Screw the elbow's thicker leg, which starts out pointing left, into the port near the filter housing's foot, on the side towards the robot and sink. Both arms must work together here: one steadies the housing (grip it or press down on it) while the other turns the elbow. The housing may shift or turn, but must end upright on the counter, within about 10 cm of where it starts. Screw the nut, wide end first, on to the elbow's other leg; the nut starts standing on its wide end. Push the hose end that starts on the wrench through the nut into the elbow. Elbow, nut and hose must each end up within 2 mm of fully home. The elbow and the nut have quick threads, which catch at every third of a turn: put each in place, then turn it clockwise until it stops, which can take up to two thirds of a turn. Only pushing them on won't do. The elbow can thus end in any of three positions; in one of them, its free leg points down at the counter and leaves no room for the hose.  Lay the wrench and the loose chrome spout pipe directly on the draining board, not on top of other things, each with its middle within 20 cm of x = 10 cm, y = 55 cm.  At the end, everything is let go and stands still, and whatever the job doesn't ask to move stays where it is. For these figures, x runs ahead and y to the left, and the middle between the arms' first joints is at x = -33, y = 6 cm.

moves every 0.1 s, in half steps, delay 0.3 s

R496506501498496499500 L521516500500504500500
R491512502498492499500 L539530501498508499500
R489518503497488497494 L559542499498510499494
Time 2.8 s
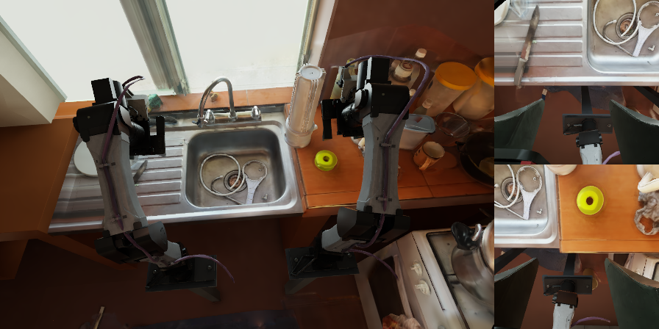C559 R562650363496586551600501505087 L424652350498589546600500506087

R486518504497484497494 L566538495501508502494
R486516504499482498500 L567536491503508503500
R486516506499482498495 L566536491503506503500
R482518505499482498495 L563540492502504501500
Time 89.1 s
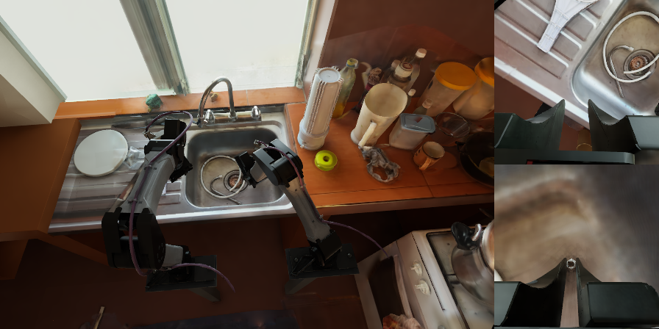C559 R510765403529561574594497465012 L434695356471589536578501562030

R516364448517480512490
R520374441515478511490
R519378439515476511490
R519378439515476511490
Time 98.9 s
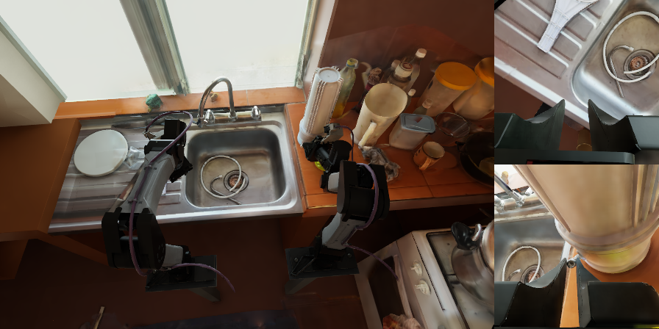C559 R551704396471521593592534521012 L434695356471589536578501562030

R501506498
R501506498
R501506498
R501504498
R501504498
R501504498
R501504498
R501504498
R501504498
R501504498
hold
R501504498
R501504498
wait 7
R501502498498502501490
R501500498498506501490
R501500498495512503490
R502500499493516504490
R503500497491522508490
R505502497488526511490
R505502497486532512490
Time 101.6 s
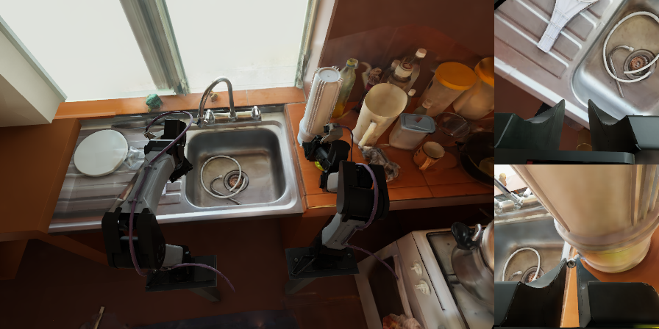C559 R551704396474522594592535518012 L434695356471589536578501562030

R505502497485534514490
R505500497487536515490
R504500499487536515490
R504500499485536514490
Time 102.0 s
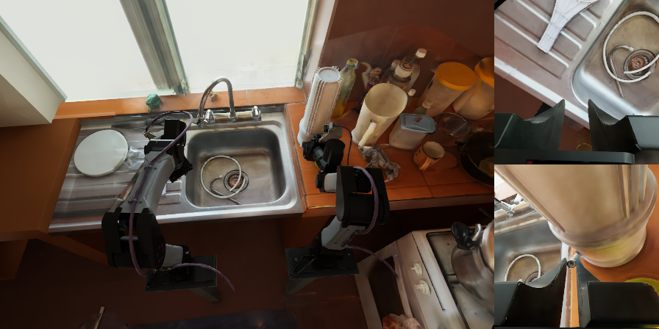C559 R551705396486527595592539503012 L434695356471589536578501562030

R505498497485536516490
R505498497487536517490
R505498497487536515490
R505498497487536515490
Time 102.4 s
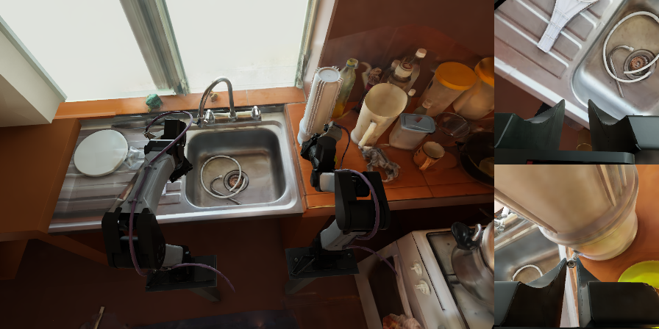C559 R552705396502535594588544482012 L434695356471589536578501562030

R505498497487536515490
R505498497489536515490
R505498497489536515490
R503498497489536515490
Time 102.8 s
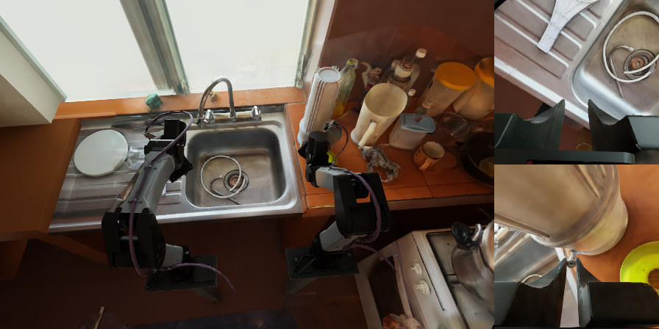C559 R552706396517544588579547461012 L434695356471589536578501562030

R502498501489536515490
R501498502491534516490
R501498502491534516490
R501498502491536516490
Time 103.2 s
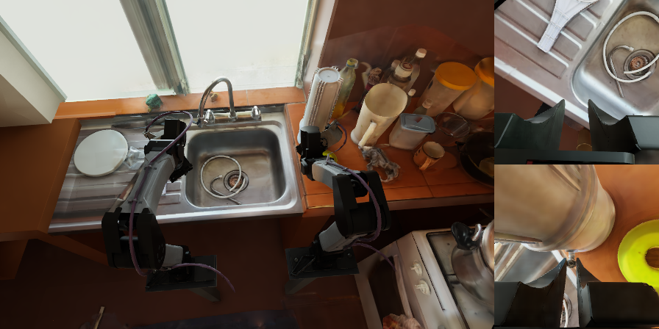C559 R553706395530553579567548443012 L434695356471589536578501562030

R501498502491536516490
R501498504491536516490
R499498504493536517490
R499498504493534515490
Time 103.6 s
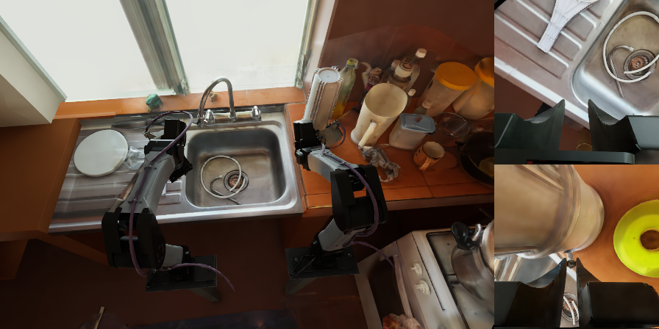C559 R553706394541561568552546428012 L434695356471589536578501562030

R499498504495532515490
R498498506496526513490
R498498506498522512490
R498496506499516510490
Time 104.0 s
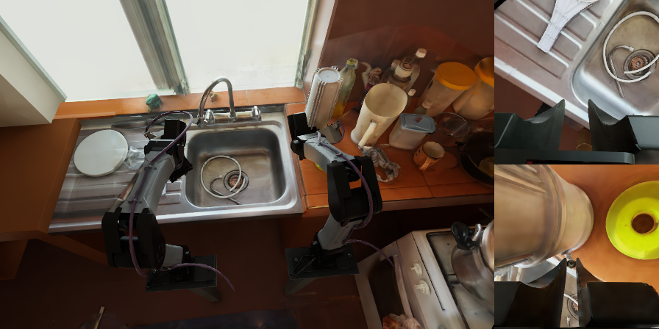C559 R553707394548569555534542416012 L434695356471589536578501562030

R498496506500512508490
R498496508501506504490
R498496508
R498496508501502502514
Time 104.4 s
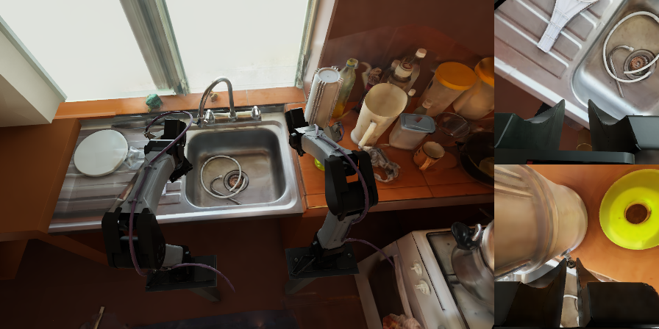C559 R554707393551572547523541412012 L434695356471589536578501562030

R498496508501500502510
R498496506501500502508
R495488509505500504500
R495486509505500504500
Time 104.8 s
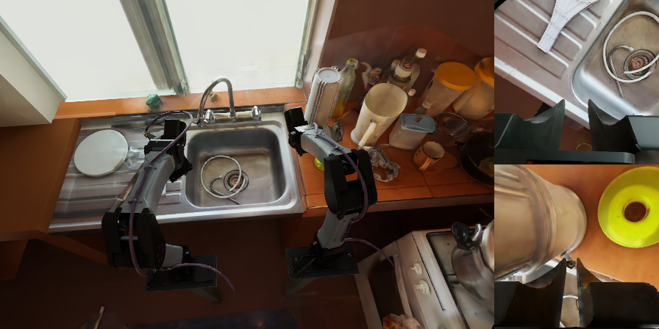C559 R554707393552573545521540411018 L434695356471589536578501562030

R495488509
R490486505
R485486502
R484486497
R480484498
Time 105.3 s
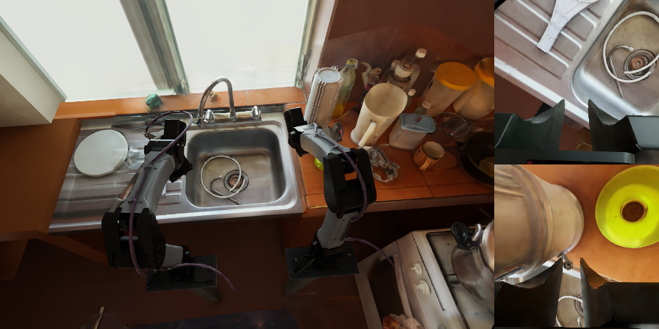C559 R554708393552573544521539410022 L434695356471589536578501562030

R480482498
R482480499506500502500
R487482500506500502500
R493482504506502502500
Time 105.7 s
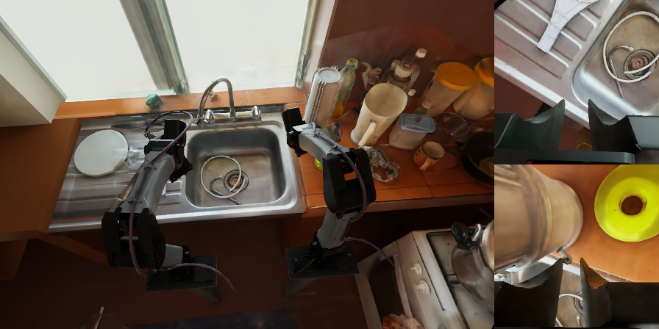C559 R552707392551574543521538410022 L434695356471589536578501562030

R497482503506502502500
R496482505508502500500
R497484503506500500500
R499486504506500500500
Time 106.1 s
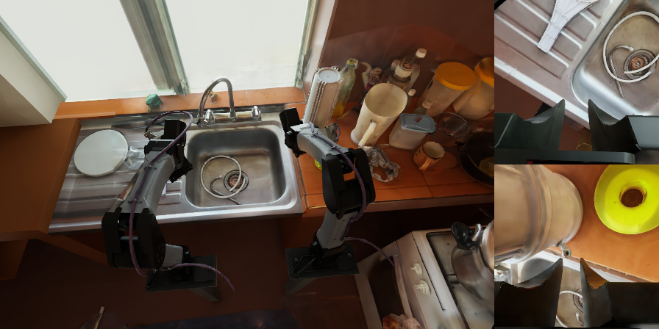C559 R550707392551575543521538410022 L434695356471589536578501562030

R501486502
R501486502
R502488501
R502492501
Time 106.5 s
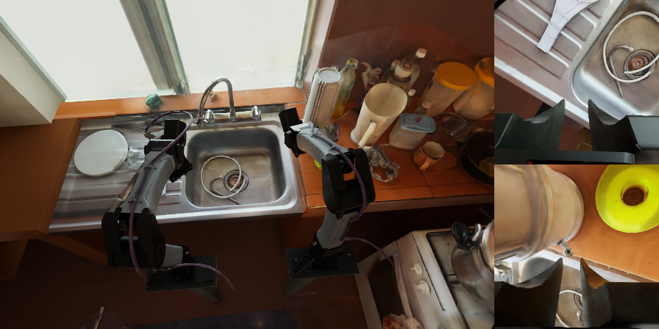C559 R550707392551574544521539410022 L434695356471589536578501562030

hold
hold
hold
hold
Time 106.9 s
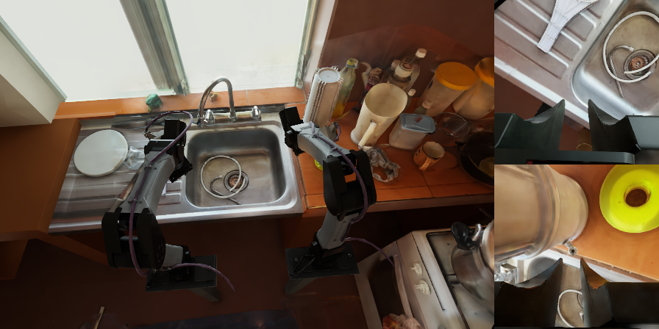C559 R550705392551573545521541411022 L434695356471589536578501562030

R501504498
R501504498
R501504498
R501504496
R501504496
R499504496
R501504496
R501504496
R501504496
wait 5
R501500498503492497500
R501500496506484495500
R505502491507474490500
R505504489509466484500
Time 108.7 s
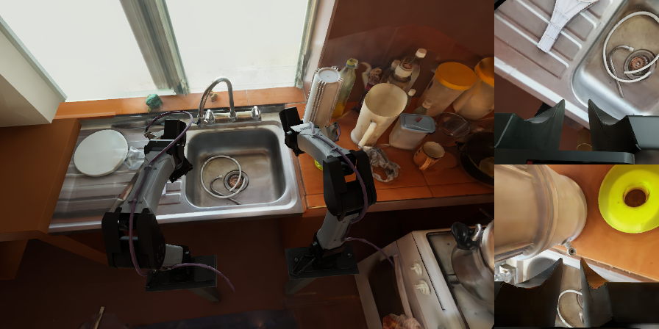C559 R550705392551573546521542411022 L434695356471589536578501562030

R506508487506460481500
R505512485503456478500
R502514488501454477500
R504518487501454477500
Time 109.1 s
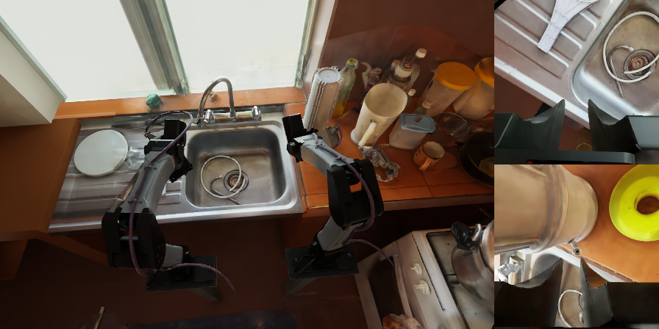C559 R550704393547565560532551420022 L434695356471589536578501562030

R503520489501452477500
R501520490501450477500
R497520491503450478500
R494518492503448478500
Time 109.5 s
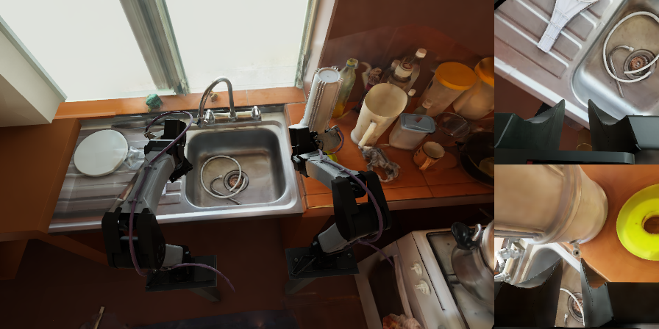C559 R550704392540554574551554433022 L434695356471589536578501562030

R492520493503448478500
R490518497504446478500
R488516498504448480500
R487518500503450482500
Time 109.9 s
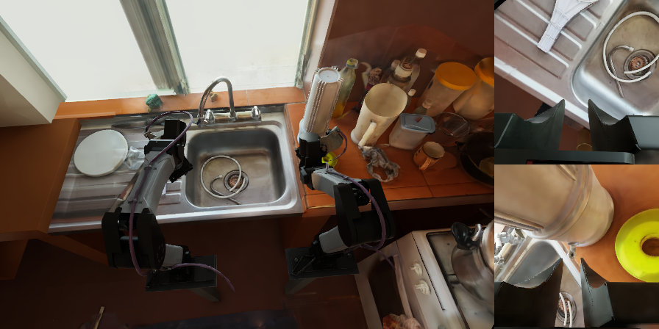C559 R552704392528544585568553450022 L434695356471589536578501562030

R485518502502456486500
R484522499500462487500
R482528497494472492500
R484528497493480496500
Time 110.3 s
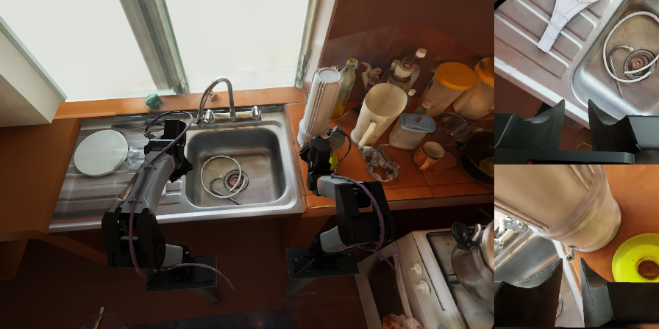C559 R553703392515535592581549468022 L434695356471589536578501562030

R488524498492486498500
R492524498494490498500
R494522498494490500500
R496518499494492500500
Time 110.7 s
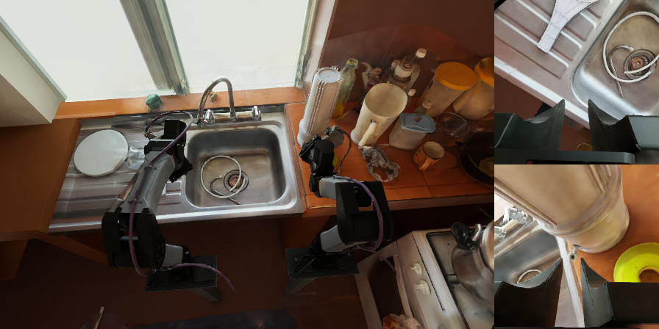C559 R552703392507533594586547477022 L434695356471589536578501562030

R496508501
R496504501
hold
hold
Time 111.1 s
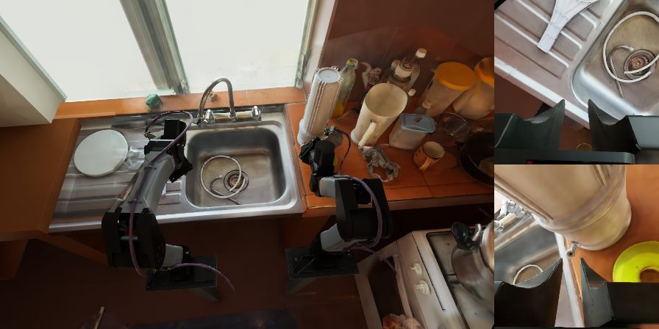C559 R552706392504535594586546479022 L434695356471589536578501562030

R501498502
R501496502
R501496502
R501494504
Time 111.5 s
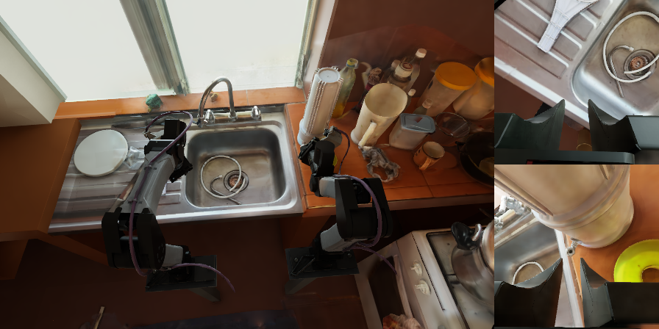C559 R551707392502536593587546480022 L434695356471589536578501562030

R501494504
R501494504
R501494504
R501494504
R501494504
R501494504
R501494504
R499496502
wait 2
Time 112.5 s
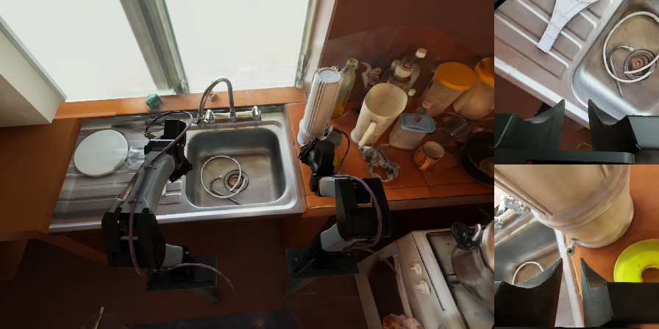C559 R551707392502536593587546480022 L434695356471589536578501562030

hold
R501498504
R502498507
R503498509
R505500510
R505500510
R503502509
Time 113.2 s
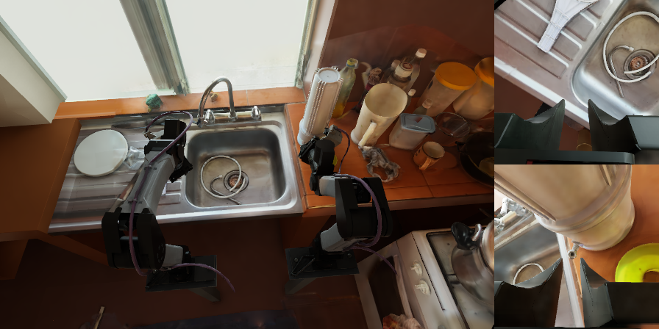C559 R551706393503536593587546480022 L434695356471589536578501562030

R502502509
R502502509
R501502504
R499504502
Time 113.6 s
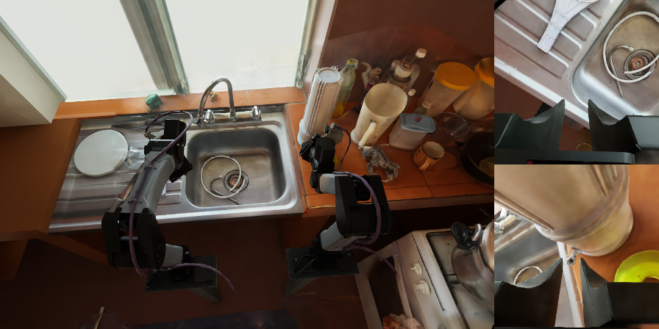C559 R552705395503535593587546479022 L434695356471589536578501562030

R498506499
R498504499
R498504499500500500478
R498502499500500500478
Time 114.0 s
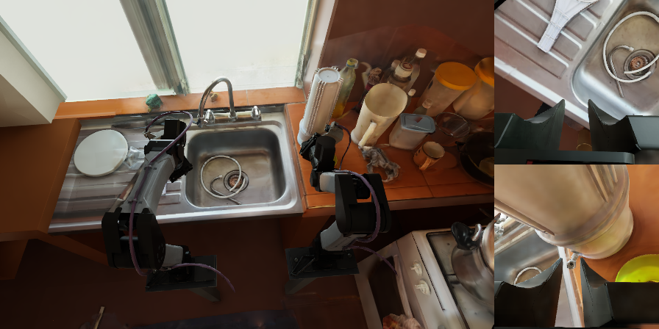C559 R552705396504535593586546479022 L434695356471589536578501562030

R501504498500500500489
R501504498500500500489
R499504498500500500489
R499504498
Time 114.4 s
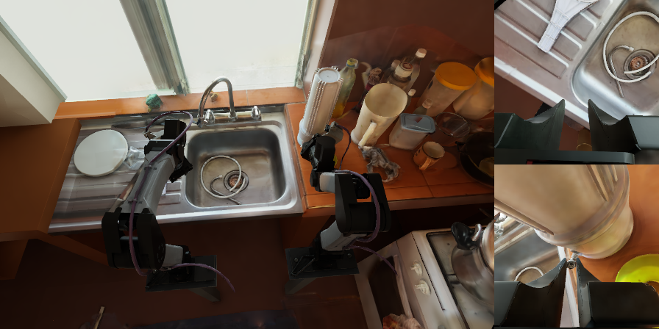C559 R552705396503536593586546479012 L434695356471589536578501562030

R499504498
R499504498
R497504497498502501490
R497504497495506503490
R499504498493510504490
R501502498492518506490
R503502497489522507490
R506502495489524509490
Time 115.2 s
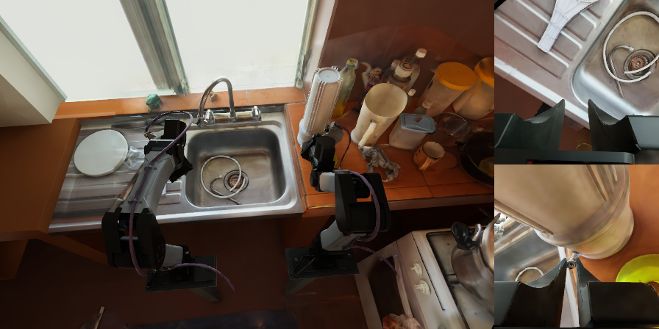C559 R552705396504536593586546479012 L434695356471589536578501562030

R506504495489524509490
R506504495491524510490
R506504494491522508490
R506504494491522508490
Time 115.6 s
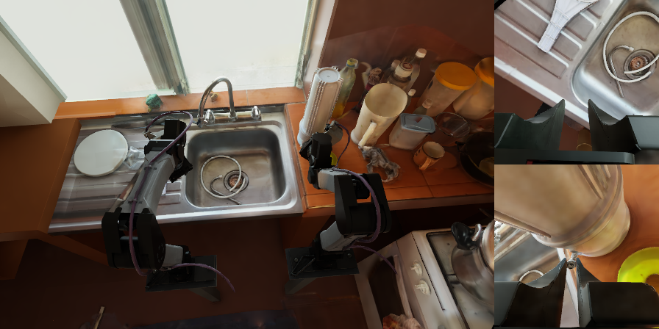C559 R552706396511541591582547469012 L434695356471589536578501562030

R506504494491520508490
R507504492492520506490
R507504492492520506490
R507504492492520506490
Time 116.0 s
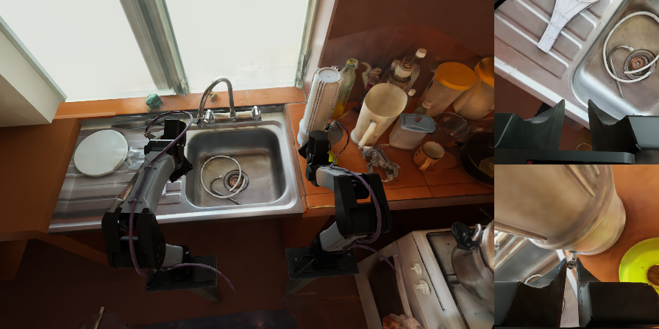C559 R553706396517545588577549460012 L434695356471589536578501562030

R507506492490520505490
R507506492490520505490
R507506492492520506490
R507506492493520504490
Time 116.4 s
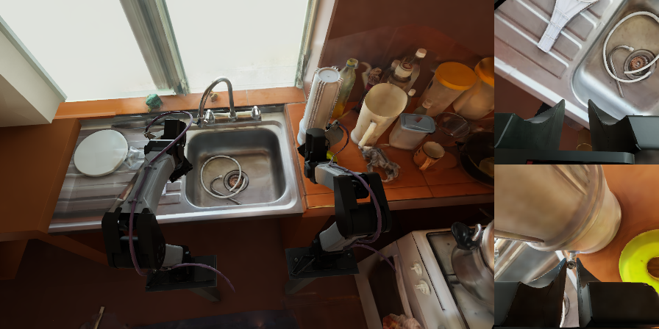C559 R553706396522549585572550452012 L434695356471589536578501562030

R507506492493520504490
R506506494491520503490
R504506493491520503490
R504506493493520504490
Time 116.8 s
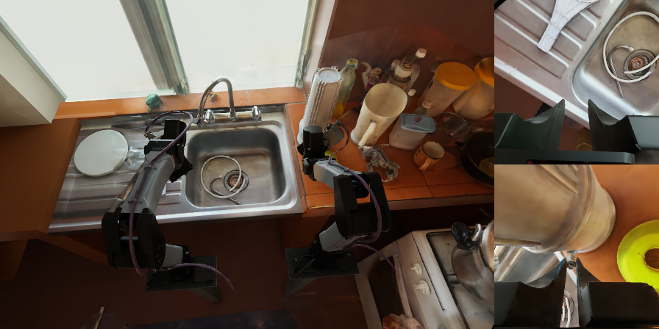C559 R553706395527553581567550445012 L434695356471589536578501562030

R504506493493520504490
R504506493493520504490
R500500500500500500490
R500500500500500500490
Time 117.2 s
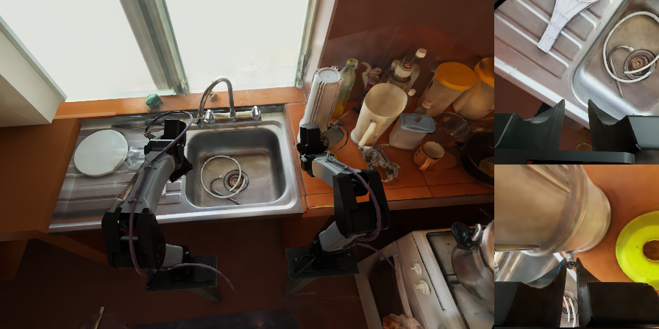C559 R553706395532556576560550438012 L434695356471589536578501562030

hold
R497502495
R499502496
R499502496498500499514
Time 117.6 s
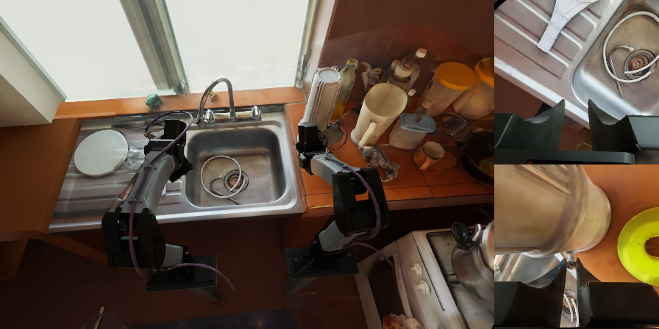C559 R553706395533557575559550436012 L434695356471589536578501562030

R499502496498500499510
R501502496498500499508
hold
hold
hold
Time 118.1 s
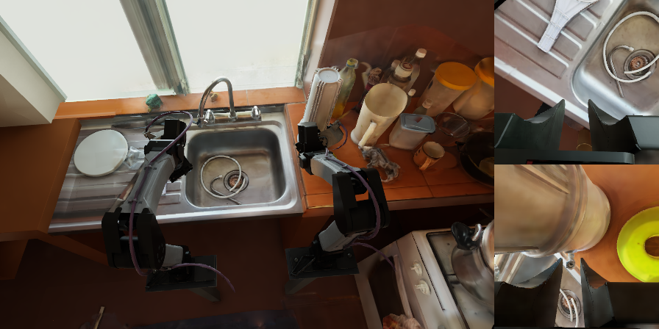C559 R553706395533558575559549436022 L434695356471589536578501562030

R495496494
R493492488
R476478476500496500500
R459464463499492498500
R443454460495488494500
